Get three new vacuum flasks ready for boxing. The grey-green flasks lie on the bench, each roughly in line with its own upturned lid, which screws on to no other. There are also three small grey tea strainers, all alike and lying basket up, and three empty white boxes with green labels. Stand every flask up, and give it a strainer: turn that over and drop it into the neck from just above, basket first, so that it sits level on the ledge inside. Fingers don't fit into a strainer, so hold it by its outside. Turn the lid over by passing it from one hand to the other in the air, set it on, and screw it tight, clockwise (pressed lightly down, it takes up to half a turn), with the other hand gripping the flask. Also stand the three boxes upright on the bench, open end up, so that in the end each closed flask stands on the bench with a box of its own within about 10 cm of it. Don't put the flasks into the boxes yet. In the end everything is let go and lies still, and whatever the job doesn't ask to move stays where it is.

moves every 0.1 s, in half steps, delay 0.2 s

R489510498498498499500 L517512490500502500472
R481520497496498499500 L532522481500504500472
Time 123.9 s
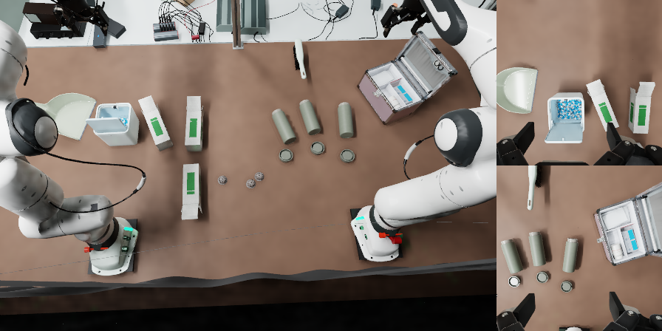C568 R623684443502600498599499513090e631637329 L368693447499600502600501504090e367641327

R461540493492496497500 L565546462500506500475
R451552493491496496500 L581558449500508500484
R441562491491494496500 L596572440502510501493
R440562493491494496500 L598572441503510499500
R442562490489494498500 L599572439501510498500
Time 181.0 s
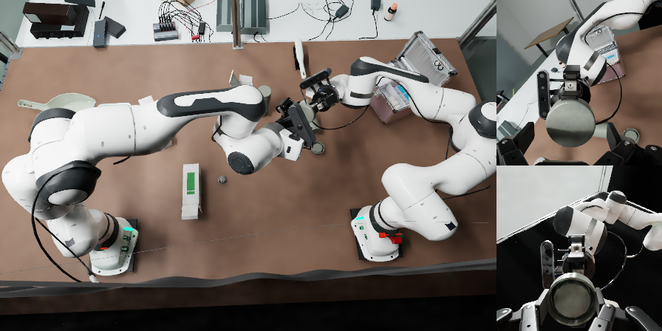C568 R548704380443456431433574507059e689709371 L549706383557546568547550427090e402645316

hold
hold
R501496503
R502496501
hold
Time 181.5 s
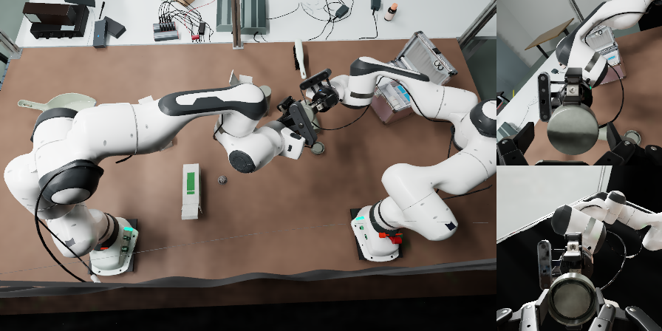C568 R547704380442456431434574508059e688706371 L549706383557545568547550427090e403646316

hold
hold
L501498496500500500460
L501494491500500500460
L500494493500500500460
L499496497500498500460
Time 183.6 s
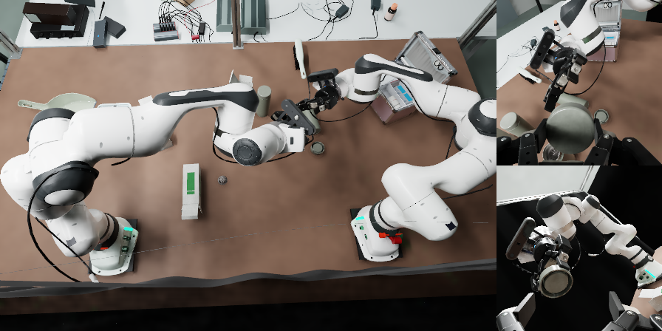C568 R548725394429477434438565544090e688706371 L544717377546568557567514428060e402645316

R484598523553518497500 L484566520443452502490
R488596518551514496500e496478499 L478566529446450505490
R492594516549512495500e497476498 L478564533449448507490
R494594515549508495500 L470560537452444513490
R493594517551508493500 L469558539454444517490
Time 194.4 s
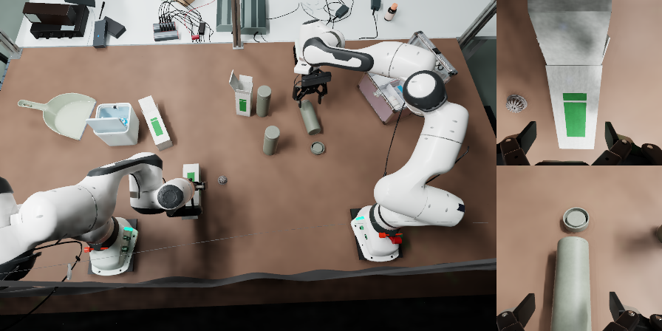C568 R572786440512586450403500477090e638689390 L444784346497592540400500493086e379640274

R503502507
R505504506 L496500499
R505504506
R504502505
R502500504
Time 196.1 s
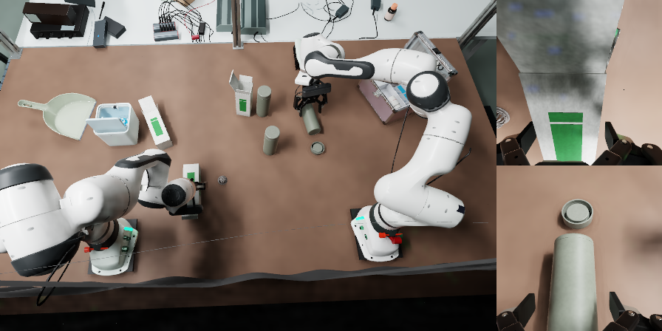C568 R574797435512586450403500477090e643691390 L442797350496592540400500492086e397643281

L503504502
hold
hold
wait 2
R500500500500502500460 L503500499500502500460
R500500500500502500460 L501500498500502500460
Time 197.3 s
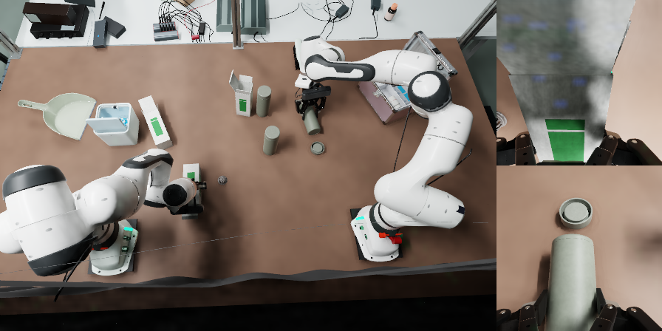C568 R574799433511586450402500478061e644691390 L443799351497592540400500492067e402645281

R500460500498500499460 L498466499
R490432472512506489490 L522448525493496488490
R478416447527510482490 L547438551489490478490
R467408410543510476490 L564438580481486470490e444474607
R467410403547514474490 L574444584478484468490
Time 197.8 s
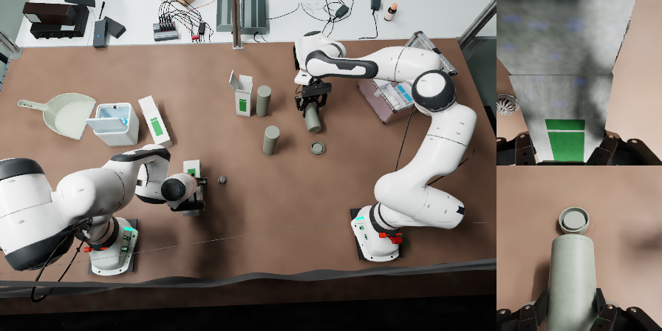C568 R573789431514588455402505481061e644684386 L446790354501593538401505489067e393641286

R468422405546516478490 L574448584480486469490
R467424413544516482490 L569450576480486472490
R470434419542514485490 L564456565481486475490
R472440423539514485490 L561460563480488477490
R462446414545516487490 L565462568471486471490
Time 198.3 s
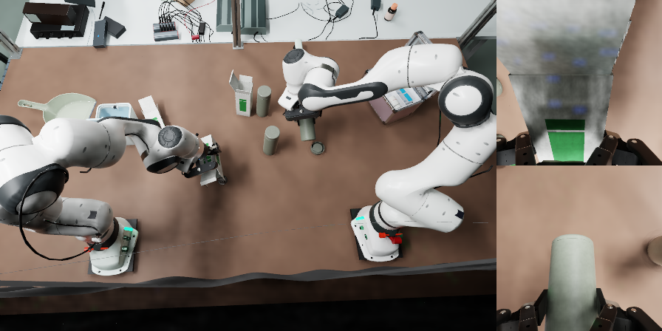C568 R563767408529595490404529501061e638654363 L464776376523595523409529472067e384638309

R455446402551516489490 L576458573466482465490
R444464387558516489490e429456377 L586464568458480459490
R438478388559518492490e412474377 L588472562452478457490
R437508404557514495490 L580492542448480460490
R436528413553512497490 L573504528447480461490
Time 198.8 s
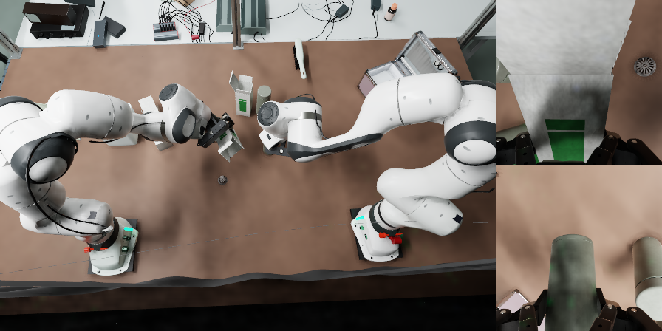C568 R550755383540587529410532530061e623641332 L483767393548588501427541445067e383643326

R435560429550510500490 L565524508442482465490
R430574433548510501490 L561534503440484467490e489582606
R432586437545508502490 L555546504438488470490e494600605
R432584439543506505490 L554550505439490473490
R448572455531504504490 L542554506455496481490
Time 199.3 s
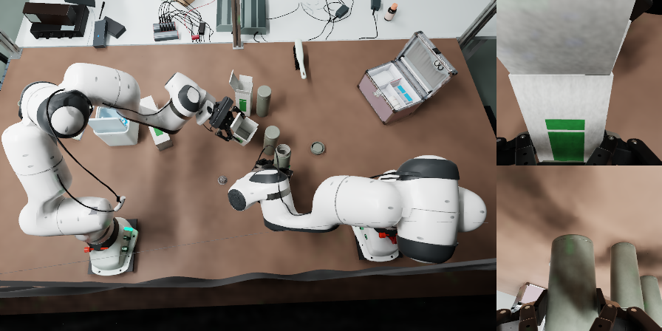C568 R534769362545564562414513549061e593651288 L499772397575560471451521415067e379661355

R468560469521504502490e459586443 L528550509472498488490
R484538492506504502490e475548476 L514532505488500497490
R493528500 L508524503
R500512500 L501512503
hold
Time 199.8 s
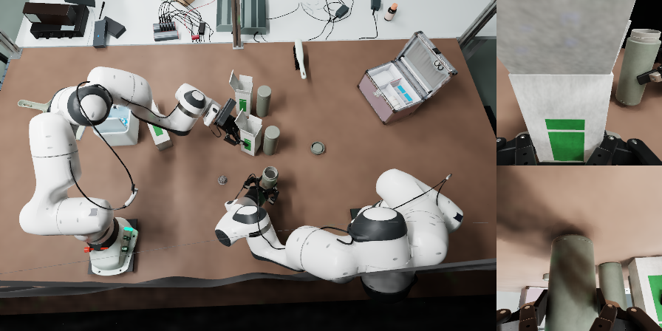C568 R525785353546551573415500553061e579674269 L507785398582539459455499411067e379682370

hold
hold
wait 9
R500500500500500500517 L500502500502500501523
R500500500500500500517 L500502500502500501523
R490490486500500500517 L483496508500498500523
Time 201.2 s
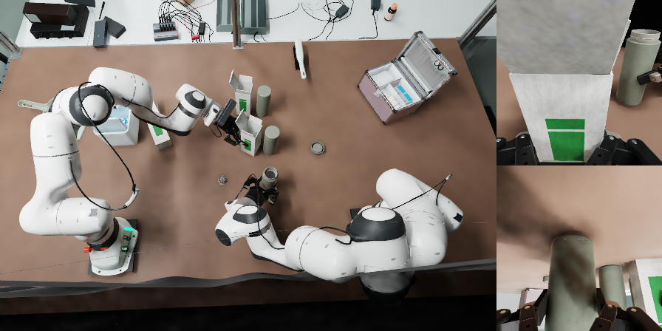C568 R525786353546552572415500553061e579674269 L507785398582539458455500411067e379682371

R482482473500500500510 L470480511498500499517
R463466448498500503500 L437462529498500499508
R451456437496502507500 L418450536
R434474469481508524500 L426454527
R424500512467514538500 L447464515500502500500
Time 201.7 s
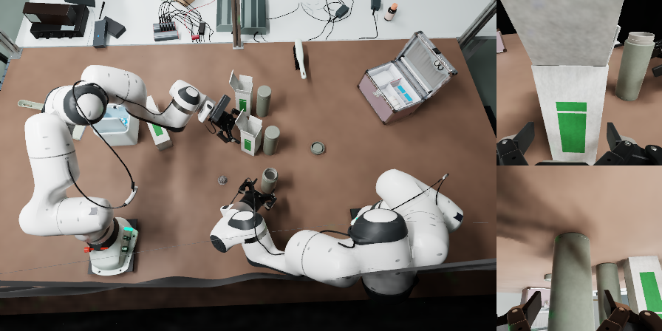C568 R519781346544553572415499553078e579673270 L498782403582540460456500410090e376679370

R425520550460518545500 L471476507501502503500
R430522547459518542500 L476474508502500504500
R428528528461518539500 L469472506
R426530527461520539500 L467474502501500503500
R420528533458522537500 L468472500501502506500
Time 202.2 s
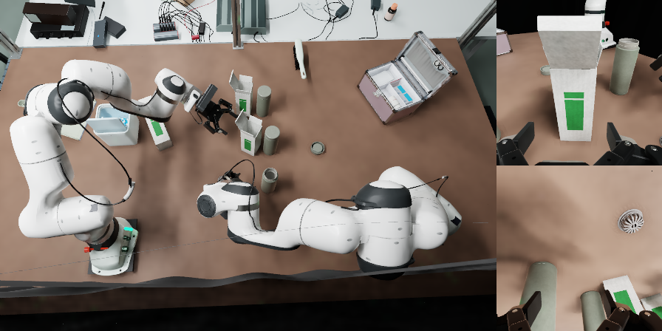C568 R500782350529584546426489566078e577665284 L486775408581542460456500410090e370672365

R416526528456522536500 L468470500504502508500
R417528519457520531500 L471470497504500508500
R419532515461520529500 L469474496503500507500
R447536510476512518500e468532536 L480482494
R475538505490504508500e475530512 L491488496
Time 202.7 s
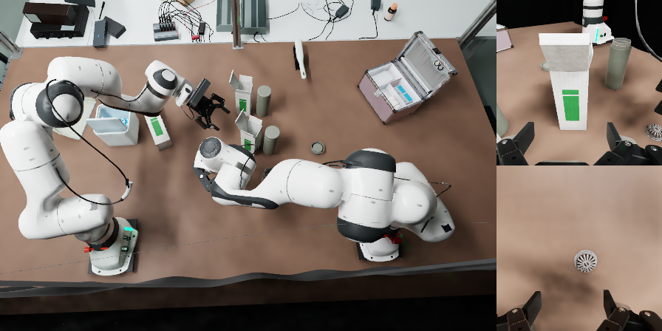C568 R480788357505600508444496583078e570666302 L478769409579548461456501410090e368664360

R492524490 L498496496
R493504496 L499498497
R498492506 L499496497
R501496503 L499496497
L499496497
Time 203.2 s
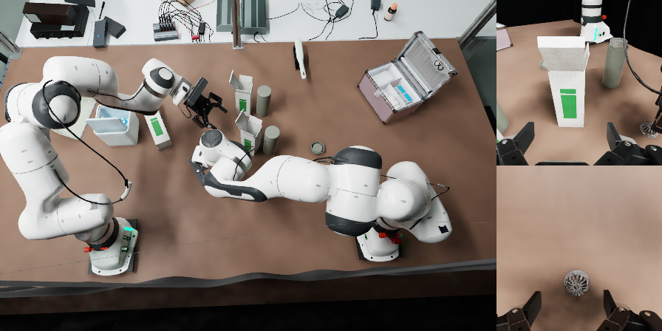C568 R475794358500600501447500585078e565671306 L476768409578549461455500410090e368662358

hold
hold
hold
hold
R499520502500500500484
R497542505500500500484
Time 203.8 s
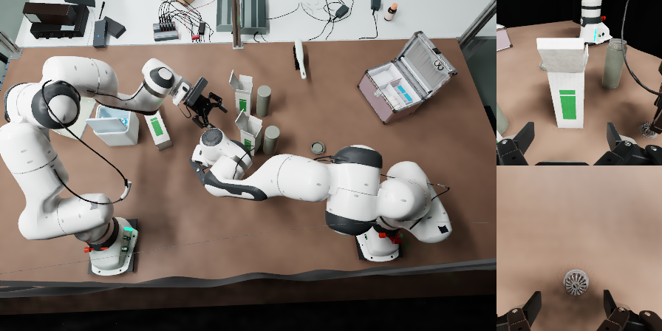C568 R475794358500600500447500585078e565671306 L476767409578549461455500411090e367662358

R496554507500500500487
R495550504
R496522499
R496504499
R496496499
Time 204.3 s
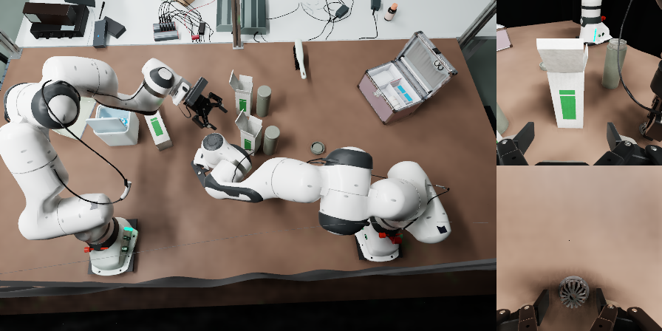C568 R475804359500600500447500585062e562675307 L476767409578549461455500411090e367662358

hold
hold
hold
R500500500500500500460 L500500500499500502482
R499500502500500500460 L500500500499500502482
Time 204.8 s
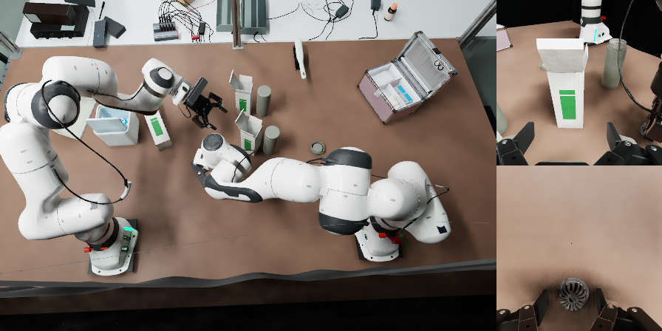C568 R474804359500600500447500585062e562675307 L476767409578549461455500411090e367662358

R500500500500500500460 L502500501502500501485
R500500500500500500460 L502500501500500500495
R500492500500500500462
R500482500500500500469
R504442501504502505469e522468479 L499486494493498496500
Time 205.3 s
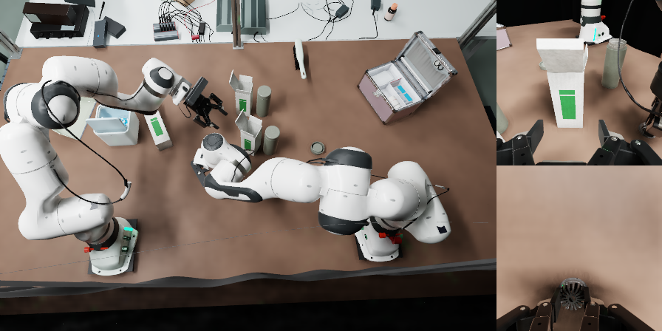C568 R474803359500600500447500585032e563674307 L476767409578549461455500411072e367662358

R509408504507504507469e543444469 L499472487486498493500
R525382502519512522490 L494424467464498482500
R536380508527518535490 L489386449443500473500
R549384509531520543490 L486372442436504469500
R547386505530520542490 L491388443437506472500
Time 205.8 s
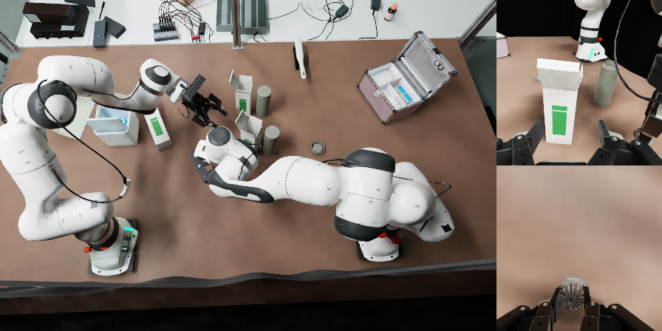C568 R475783361488599509454486587032e573664301 L476756404582533454456486411072e365662358

R537390510528518541490 L504416445444508476500
R536400508525516538490 L506436448450508481500
R537396506523514540490 L509462448450512481500
R536386508525514546490 L514474444450516478500
R538372509526516551490 L527496436448520477500
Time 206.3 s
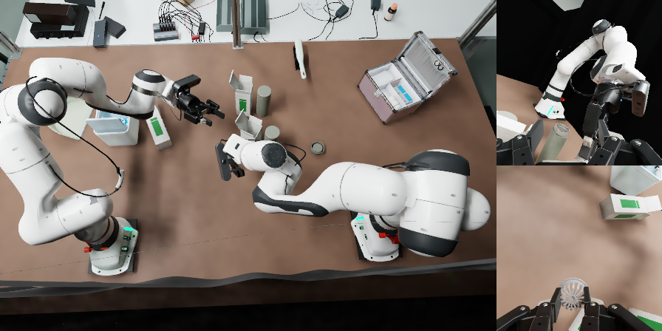C568 R483754364456582537481451585032e599647291 L475732389581486442444453432072e357667361

R541368511526516554490 L534502432448522477500
R524420511517510536490 L549486434467516485500
R505474513508504517490 L557470444486508493500
R492502516 L544460464
R489502509 L529474476
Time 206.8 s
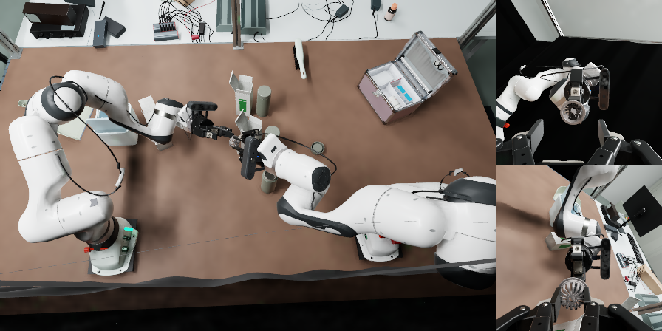C568 R490726367435551556513434574032e613646278 L484730372565449444425444464072e359685372

R496508499 L507494493
R498504499
hold
R499504497
R499504497
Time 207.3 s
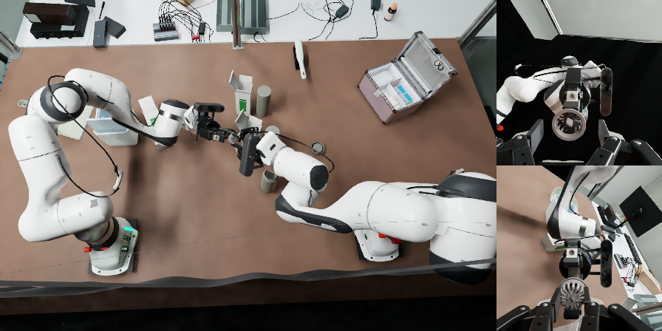C568 R489726369434550557514434574032e610646280 L489725367565450443426444464072e361681371

R499504497
hold
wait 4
L499502504500500500460
L498504511500500500460
L499504509500500500460
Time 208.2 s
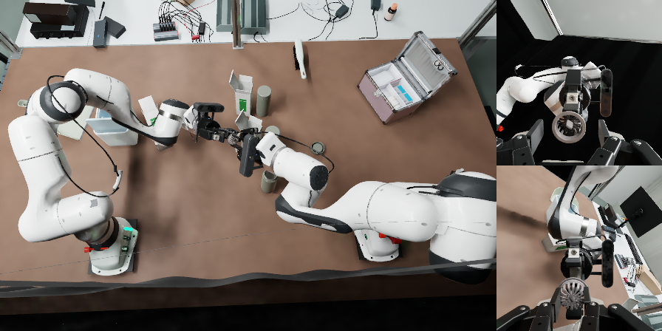C568 R489726368434550557514434574032e610646280 L489725367565450443426444464071e361682371

L498502503500500500460
L498500499500502500460
L498500499500502500460
L498500499500502500460
R500500500500500500540 L498500499500500500460
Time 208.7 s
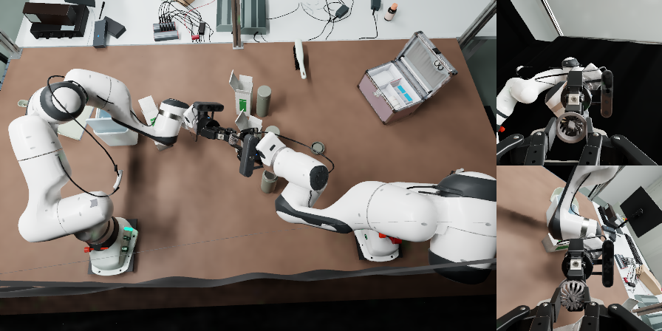C568 R489726368434550557514434574032e610646280 L489725369566449444426444464041e361682371

R502500501500500500540
R511492491500500500540 L491506506
R522484481500500500540 L483514515
R556492489484506499534 L471504514511500512490
R582508507471514497525 L466490508520500523490
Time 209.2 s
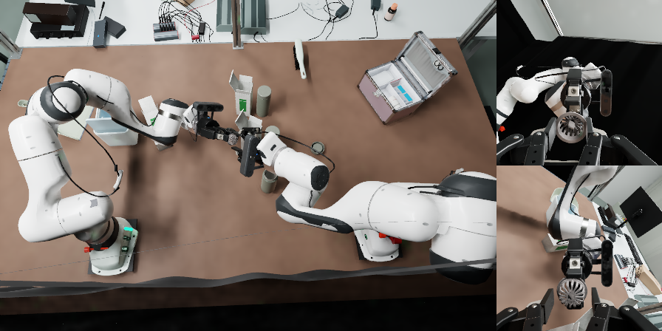C568 R490725367434550556514435574055e612646280 L488726369566450444426443464041e361680370

R596534544456522497516 L469458489532500539490
R593550559449528497506 L477442473537500545490
R591560569446532495500 L484440467541498547490
R585556567448532494500 L483442472539498546490
R583556556454534493500 L487456472536498544490
